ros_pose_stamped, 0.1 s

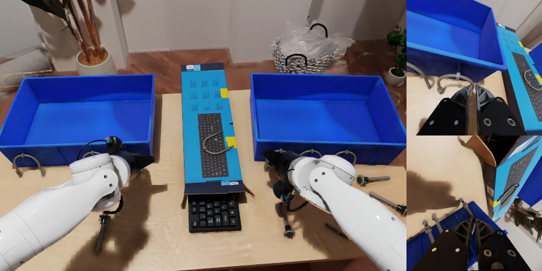R 591 -191 67, 71 27 -65, 19 82 55, 6. L 579 173 62, 69 -12 -71, 11 -96 27, 5. Camera 81 -5 796, 62 0 -78, 0 -100 0
right_pose: {position: {x: 0.5910, y: -0.1913, z: 0.0667}, orientation: {x: 0.198, y: 0.887, z: 0.230, w: 0.348}}
right_gripper: {position: 0.0057}
left_pose: {position: {x: 0.5788, y: 0.1727, z: 0.0617}, orientation: {x: 0.919, y: 0.103, z: 0.365, w: 0.107}}
left_gripper: {position: 0.0052}

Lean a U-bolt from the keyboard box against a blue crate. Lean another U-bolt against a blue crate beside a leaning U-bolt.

right_pose: {position: {x: 0.5930, y: -0.1885, z: 0.0666}, orientation: {x: 0.196, y: 0.887, z: 0.232, w: 0.348}}
right_gripper: {position: 0.0000}
left_pose: {position: {x: 0.5840, y: 0.1727, z: 0.0579}, orientation: {x: 0.919, y: 0.102, z: 0.365, w: 0.106}}
left_gripper: {position: 0.0000}
